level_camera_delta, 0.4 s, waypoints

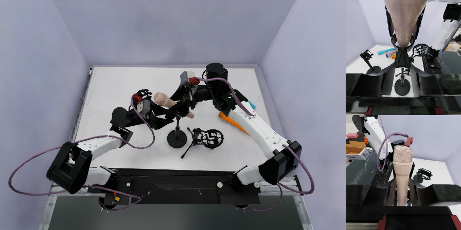R -7 601 394, -98 14 -13, -14 -5 99, 34. L -11 693 397, 97 -18 14, 14 -2 -99, 39. Camera 966, 0 87 50, 100 0 0

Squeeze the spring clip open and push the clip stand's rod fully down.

R497510499497499500466 L500496499501501499461
